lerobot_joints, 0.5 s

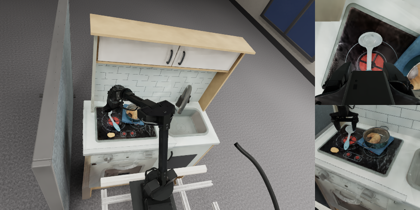R joints 22 24 7 5 53 -6, 344 139 55, 6 2 -100, 43 -91 0, 49. Camera -207 242 763, 61 -33 -72, -20 -94 27
{"j1.pos": 21.7, "j2.pos": 23.9, "j3.pos": 7.0, "j4.pos": 5.0, "j5.pos": 53.1, "j6.pos": -5.9, "grip.pos": 99}

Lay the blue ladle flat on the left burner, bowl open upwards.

{"j1.pos": 22.6, "j2.pos": 17.6, "j3.pos": 9.3, "j4.pos": 5.2, "j5.pos": 57.3, "j6.pos": -5.3, "grip.pos": 100}
